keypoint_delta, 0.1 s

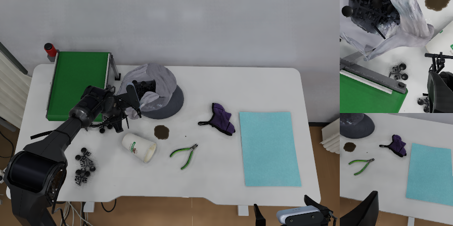R 281 761 48, -9 66 75, 98 -5 17, 125. L -177 886 347, 7 98 18, 34 14 -93, 10. Camera 1116, -1 93 37, 100 1 0

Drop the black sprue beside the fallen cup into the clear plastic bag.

R500500500 L522487528504497515510500496
